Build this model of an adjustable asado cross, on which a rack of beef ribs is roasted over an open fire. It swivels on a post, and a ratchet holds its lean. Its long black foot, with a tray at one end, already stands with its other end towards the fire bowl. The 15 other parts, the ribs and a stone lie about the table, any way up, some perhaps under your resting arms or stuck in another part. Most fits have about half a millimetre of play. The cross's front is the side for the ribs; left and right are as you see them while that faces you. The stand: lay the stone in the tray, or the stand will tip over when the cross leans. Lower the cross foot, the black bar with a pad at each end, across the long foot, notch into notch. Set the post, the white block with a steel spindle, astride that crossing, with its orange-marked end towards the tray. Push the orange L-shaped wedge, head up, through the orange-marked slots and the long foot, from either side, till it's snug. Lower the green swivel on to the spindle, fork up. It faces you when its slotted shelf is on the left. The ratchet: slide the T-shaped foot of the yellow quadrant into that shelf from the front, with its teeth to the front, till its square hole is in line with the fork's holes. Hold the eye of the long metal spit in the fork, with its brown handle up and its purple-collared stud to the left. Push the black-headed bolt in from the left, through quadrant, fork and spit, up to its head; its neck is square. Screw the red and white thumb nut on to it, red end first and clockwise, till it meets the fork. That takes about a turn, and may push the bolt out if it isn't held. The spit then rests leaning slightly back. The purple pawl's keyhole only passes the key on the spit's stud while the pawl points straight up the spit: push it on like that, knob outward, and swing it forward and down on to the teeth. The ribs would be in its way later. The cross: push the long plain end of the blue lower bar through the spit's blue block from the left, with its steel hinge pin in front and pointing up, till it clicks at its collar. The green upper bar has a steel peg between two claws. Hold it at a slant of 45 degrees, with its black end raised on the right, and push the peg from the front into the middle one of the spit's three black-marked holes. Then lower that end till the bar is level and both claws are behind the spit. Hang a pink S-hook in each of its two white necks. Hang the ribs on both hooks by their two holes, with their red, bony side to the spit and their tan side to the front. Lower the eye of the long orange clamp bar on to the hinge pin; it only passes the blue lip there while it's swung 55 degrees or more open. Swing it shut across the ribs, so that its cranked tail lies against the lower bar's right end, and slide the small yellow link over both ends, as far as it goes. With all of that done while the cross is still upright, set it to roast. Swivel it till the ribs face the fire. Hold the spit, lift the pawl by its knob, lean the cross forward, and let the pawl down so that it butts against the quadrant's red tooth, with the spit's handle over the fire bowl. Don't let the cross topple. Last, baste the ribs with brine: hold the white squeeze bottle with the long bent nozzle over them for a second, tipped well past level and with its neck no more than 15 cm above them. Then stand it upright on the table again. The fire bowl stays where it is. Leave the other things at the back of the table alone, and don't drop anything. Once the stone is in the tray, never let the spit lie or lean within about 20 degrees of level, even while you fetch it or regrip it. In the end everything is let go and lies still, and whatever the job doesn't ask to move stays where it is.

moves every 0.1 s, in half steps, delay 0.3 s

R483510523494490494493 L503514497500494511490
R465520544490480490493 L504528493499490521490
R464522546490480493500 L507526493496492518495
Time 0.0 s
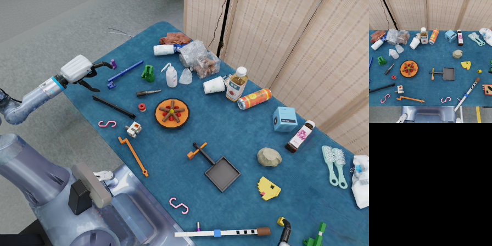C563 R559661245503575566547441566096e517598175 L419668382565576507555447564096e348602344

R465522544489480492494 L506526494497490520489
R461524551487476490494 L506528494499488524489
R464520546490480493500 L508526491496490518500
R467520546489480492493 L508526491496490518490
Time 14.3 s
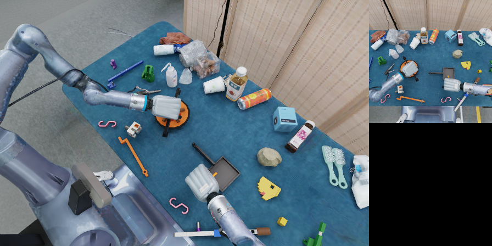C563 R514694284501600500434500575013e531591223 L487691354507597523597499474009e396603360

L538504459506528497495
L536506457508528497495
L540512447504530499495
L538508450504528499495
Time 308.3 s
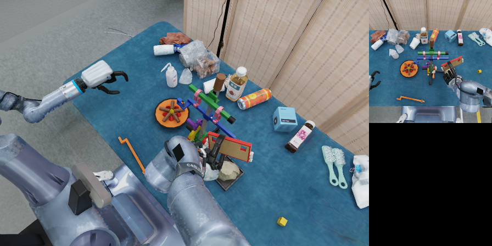C563 R526646305567509574514596476079e515556234 L437672377565576499563446556051e344612337

R480504520507508501490
R476504524507506501490
R480502520506504500490
R485502516504502501490
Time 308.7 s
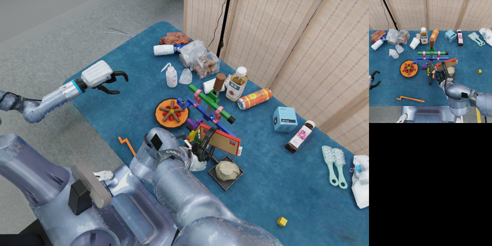C563 R520647311572506569510598482079e513558241 L437672377565576499563446556051e344612337

R487502513504502501490e500512514
R487500513504504501490
R487502513504504501490
R487502513503504500490
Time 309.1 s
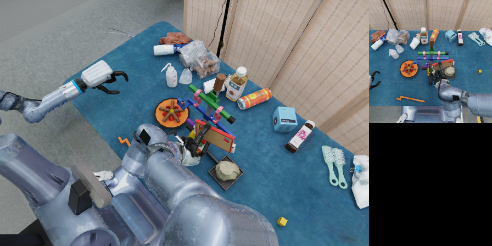C563 R517648314575504566508599486079e511560246 L437672377565576499563446556051e344612337

R490500510
R496500504
hold
hold
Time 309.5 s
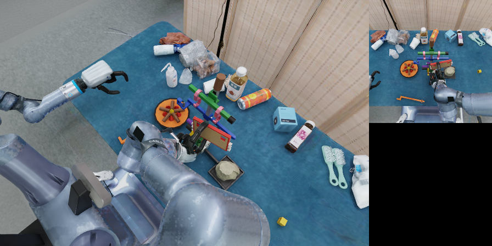C563 R515648316577503564506599488079e510562249 L437672377565576499563446556051e344612337

hold
R482504519507508504490
R468506533513514504490
R462504539513510504490
R471504530509508503490
R483502517504506501490
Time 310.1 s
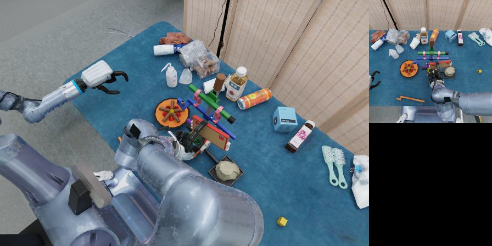C563 R513648318580502560504600491079e509563252 L437672377565576499563446556051e344612337

R489502517504504501490
R496502518504504501490
R496504518504504501490
R496504516
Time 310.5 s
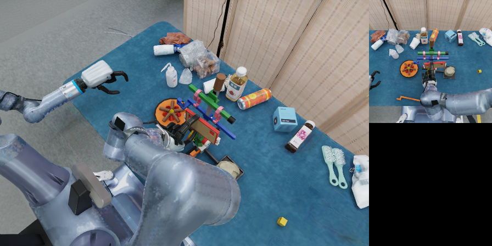C563 R508649323584500555502600497080e505565258 L437672377565576499563446556051e344612337

R496504516503504500490
R496502516504504501490
R496502516504504501490
R497502511
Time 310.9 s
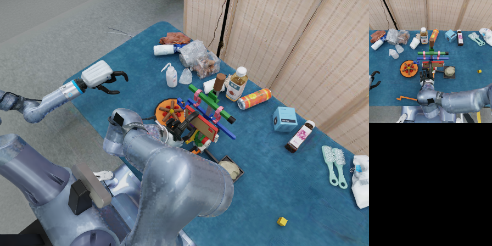C563 R508650327585500552501600499080e504567260 L437672377565576499563446556051e344612337

R497502506
hold
hold
hold
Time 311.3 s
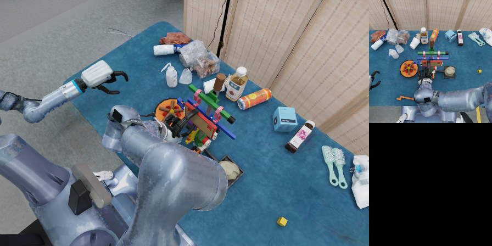C563 R508650329587499550500600501080e502568262 L437672377565576499563446556051e344612337

R504500507
R510500515497500500490
R514502517494500503490
R514502511496502504490
R509502506
R509500506494502506490
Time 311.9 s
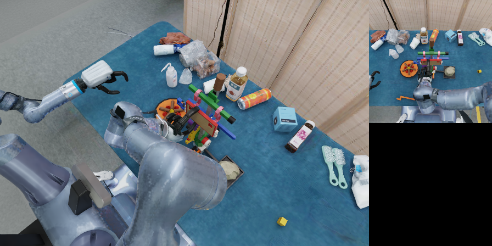C563 R509650331586499551501600500080e502569262 L437672377565576499563446556051e344612337

R509502508490500510490
R510500504494502509490
R510500501493504510490
R509500506489502511490
